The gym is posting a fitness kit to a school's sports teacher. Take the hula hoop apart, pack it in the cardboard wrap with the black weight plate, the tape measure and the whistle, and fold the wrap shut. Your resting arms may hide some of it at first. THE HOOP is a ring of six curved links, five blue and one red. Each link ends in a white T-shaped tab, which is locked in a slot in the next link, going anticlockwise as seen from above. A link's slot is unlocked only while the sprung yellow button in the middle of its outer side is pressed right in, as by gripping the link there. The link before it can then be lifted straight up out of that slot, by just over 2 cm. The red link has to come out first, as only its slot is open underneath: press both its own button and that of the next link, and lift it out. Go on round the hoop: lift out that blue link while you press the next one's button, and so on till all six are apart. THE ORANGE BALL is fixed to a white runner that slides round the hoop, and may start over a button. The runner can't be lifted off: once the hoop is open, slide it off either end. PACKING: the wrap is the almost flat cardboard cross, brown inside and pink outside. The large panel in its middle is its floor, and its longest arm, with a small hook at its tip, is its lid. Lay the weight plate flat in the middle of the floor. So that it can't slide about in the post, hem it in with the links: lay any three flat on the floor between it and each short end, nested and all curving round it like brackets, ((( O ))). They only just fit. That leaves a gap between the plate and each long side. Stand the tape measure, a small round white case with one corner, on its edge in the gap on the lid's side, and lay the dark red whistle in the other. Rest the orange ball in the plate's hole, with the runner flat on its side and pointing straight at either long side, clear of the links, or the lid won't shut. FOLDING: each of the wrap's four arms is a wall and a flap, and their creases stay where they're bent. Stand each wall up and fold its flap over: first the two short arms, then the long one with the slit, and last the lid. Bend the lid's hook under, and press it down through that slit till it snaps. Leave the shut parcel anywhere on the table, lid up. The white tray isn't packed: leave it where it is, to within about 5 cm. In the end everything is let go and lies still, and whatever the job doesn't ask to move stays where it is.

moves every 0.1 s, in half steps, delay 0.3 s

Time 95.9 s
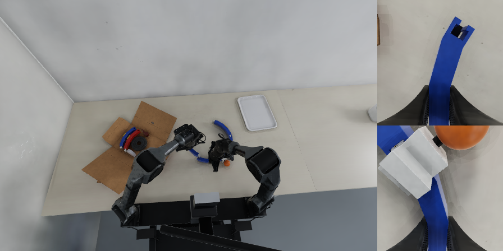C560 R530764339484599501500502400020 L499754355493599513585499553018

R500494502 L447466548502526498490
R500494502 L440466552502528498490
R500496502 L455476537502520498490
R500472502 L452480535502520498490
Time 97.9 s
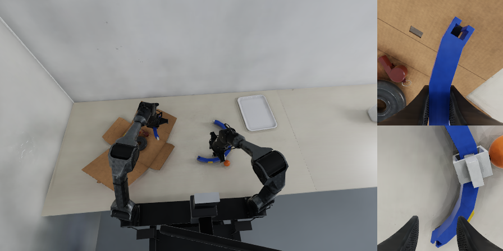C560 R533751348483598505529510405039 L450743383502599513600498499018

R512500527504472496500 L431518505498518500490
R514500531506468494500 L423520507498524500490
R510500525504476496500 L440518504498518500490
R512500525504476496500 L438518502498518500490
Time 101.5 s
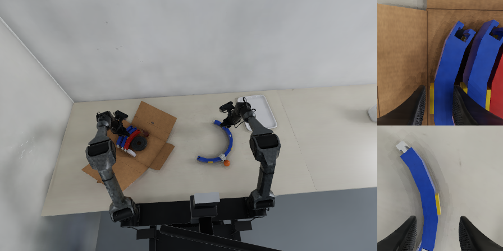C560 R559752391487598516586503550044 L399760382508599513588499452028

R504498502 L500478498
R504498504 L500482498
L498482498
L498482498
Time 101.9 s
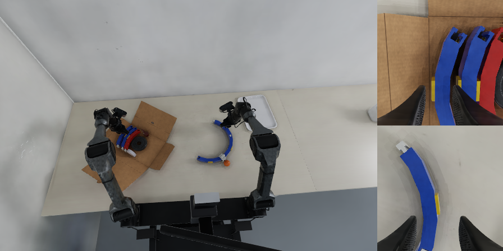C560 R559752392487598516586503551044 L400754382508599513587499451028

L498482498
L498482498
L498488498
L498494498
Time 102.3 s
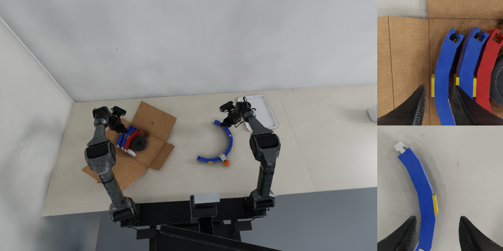C560 R560752392488598516586502551044 L400750382508599513587499451028

hold
hold
hold
hold
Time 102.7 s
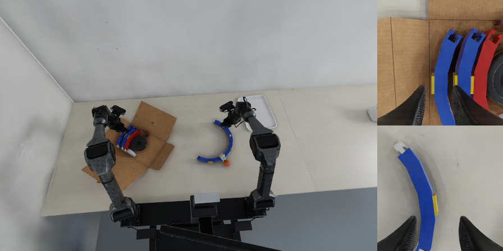C560 R560752392488598516586502551044 L400749382509599513587499451028

hold
hold
hold
hold
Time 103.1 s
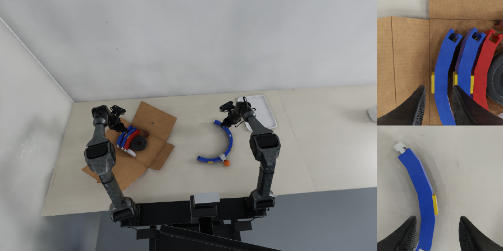C560 R560752392488598516586502551044 L400748382508599513588499452028

R492502499504496504500
R486502501508492507500
R488502497506492506500
R484498503511492509500
R482494505515492513500
R479490507517490513500
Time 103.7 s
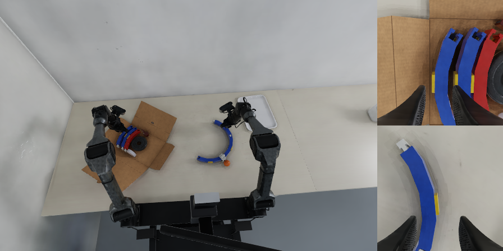C560 R560753392487598516584502553044 L400748382508599513588499452028

R479488509519490511500
R481486509521492511500
R487486509517496509500
R491486507512500505500
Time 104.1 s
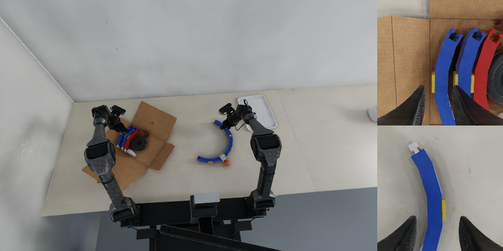C560 R557754391482597519581504559044 L400748382508599513588499452028

R496488506508502503500
R496488504506502502500
R496488504
R496488504
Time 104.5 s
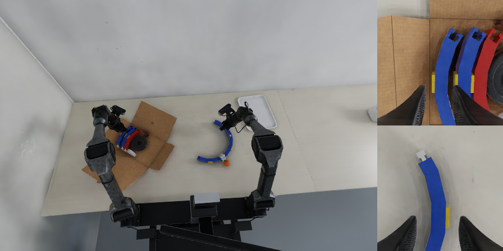C560 R555754392477594524578503563044 L400748382508599513588499452028

R496492502
R498494502
hold
hold
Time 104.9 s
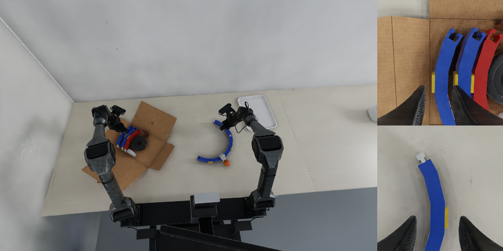C560 R555753392477594526578502562044 L400748382508599513588499452028

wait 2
R498508502 L527498514502500502500
R496518502 L552496528504500504500
R496522502 L566496535506500506500
R496532500 L576496537506500504500
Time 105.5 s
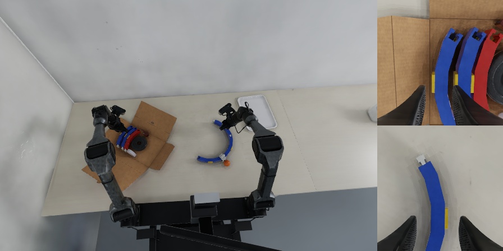C560 R555752393476593527578502562044 L400748382508599513588499452028

R496542498 L575496539508498505500
R496548496 L577496541510498505500
R496540496 L558500532508500505500
R496540496 L560500528510500505500
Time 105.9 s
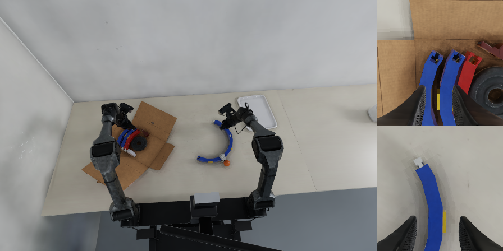C560 R555754394476593529579501562044 L410747386505599514588502452028

R498542498 L568498529510500503500
R498546496 L580496534512498503500
R498540496 L562496526510500503500
R498528494 L564494524510500501500
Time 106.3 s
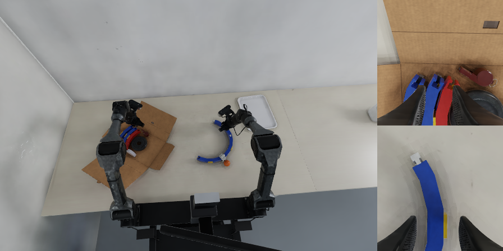C560 R555758394476593529579501562044 L421746391503598517588506452028

R498520496 L571494523510500501500
R498516496 L580492526512500501500
R498516496 L567496521510500501500
R496516496496500500460 L567496519510500499505
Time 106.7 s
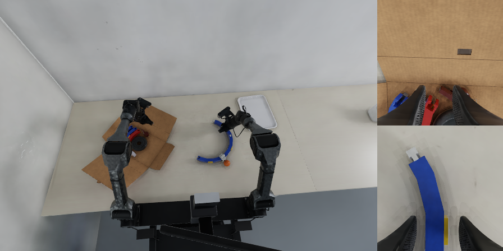C560 R555762394476593529579501562044 L433745394502598521588509453028

R498512496496500500460 L571496517512500499505
R498506498498500500471 L583494518512500499500
R500504498498500500483 L569494515510500499500
R500504500498500500483 L571496511510500497500
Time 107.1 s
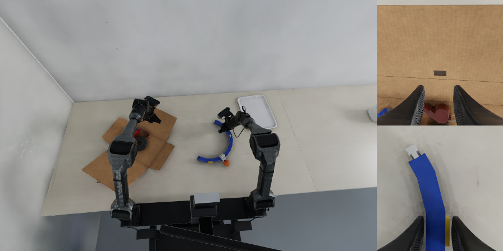C560 R555763393476593528579502562023 L444744397501597526588511453031

R500502500498500500483 L574498507510500497500
L586498508512500497500
L570498507510502497500
L572498503510502497500
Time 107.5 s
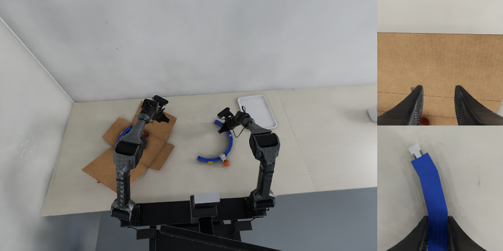C560 R555763393476593528579502562018 L454743398502596529588512454032

L576500501510502495500
L586500500510502495500
L570500501508502495500
R498500500 L571502495508502495500
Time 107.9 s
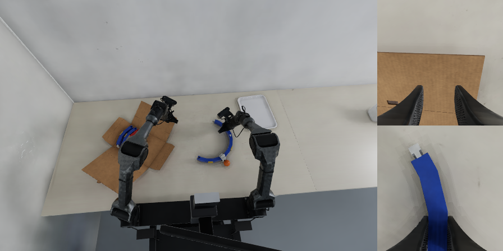C560 R555763393476593527579502562018 L467742397503594534588514454032

R498496504500496500490 L575504493508502495500
R496492506 L587506490508502495500
R496492506500494500490 L571506491506502494500
R491494517500488500490 L571506487506504494500
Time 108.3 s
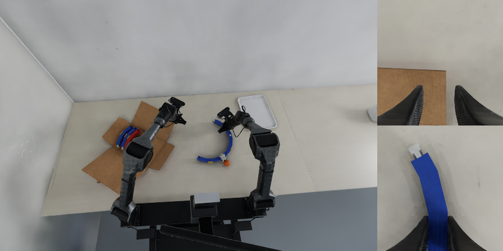C560 R554763394476593527579502562018 L479742396505593537588513454032

R484494529502480498490 L575506485506504494500
R479494537502474498490 L585506482509504493500
R484492527502478498490 L569506485506502494500
R482494527502476498490 L569506483506502494500
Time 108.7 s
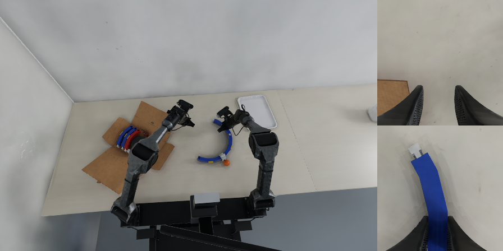C560 R554763395475593526578504563018 L489743394507592538588512453032

R478494533504472498490 L572506479507502492500
R475494538504468498490 L582508472507504492500
R480494529502476498490 L568506479507504492500
R482496523502480498490 L568506475507504492505
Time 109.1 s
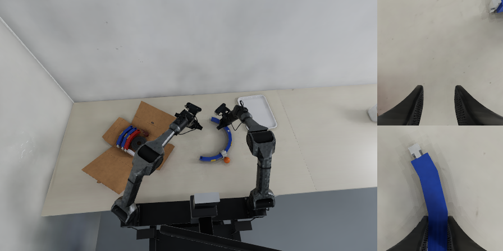C560 R550763401472593522569504572018 L502744390510591540587512453032

R485498521502480498490 L570506471507504492505
R485500521502480498490 L581508465507504492500
R487500515502484498490 L566506472505506492500
R493500508502488498490 L566506470505506492500
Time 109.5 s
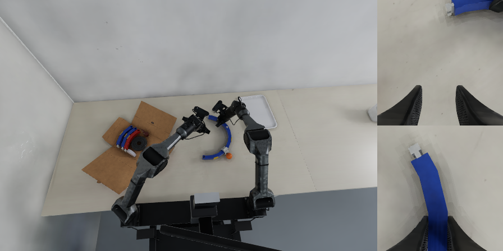C560 R547763405469593519561504579018 L511745385513590542587510452035

R498500502502492498490 L568504467505504490500
L577504459505504490500
L565504464505504490500
L565504462505506490500
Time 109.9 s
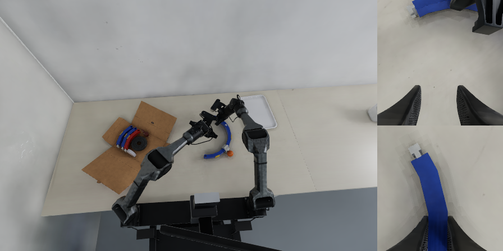C560 R545763408468593517555504584018 L521747380516589543586509450037

L567504460505506490500
L574506451505506490500
L559504460505504492500
L559500460505504490500
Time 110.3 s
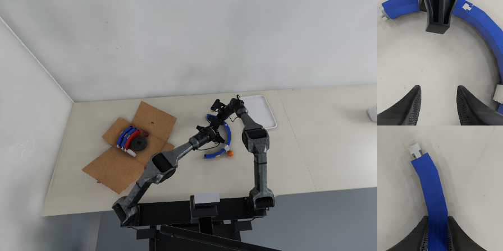C560 R545763408468593517554503584018 L531747373520588544586506449037

L555500462505504490500
L555500462503506490500
L551500463503506490500
L540500473503504492500
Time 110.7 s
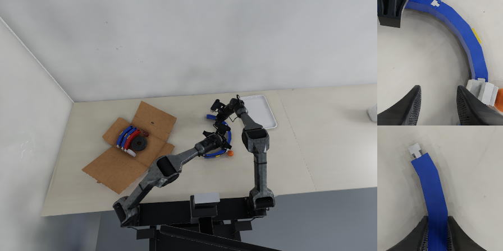C560 R545763408468593517552503585018 L541748365524586544585503448037

L534500478503504492500
L529500482502504494500
L527500484502504494500
L525500486502504494500
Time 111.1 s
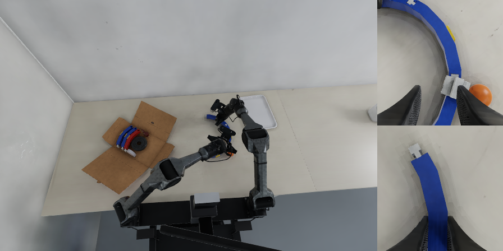C560 R545763408468593517552503585018 L548749359527585544584501446037

L525500486502504496500
L523500486502504496500
L523500486502502496500
L517502489
